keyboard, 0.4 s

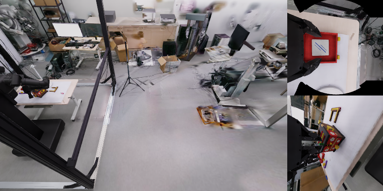R -1737 1559 1499, -33 72 62, -88 1 -48, 20. L -2044 1691 1743, -1 96 26, 100 -1 6, 94. Camera 1713, 0 74 67, 100 0 0

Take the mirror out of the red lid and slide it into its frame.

R> x1 L> d1 f7 w4
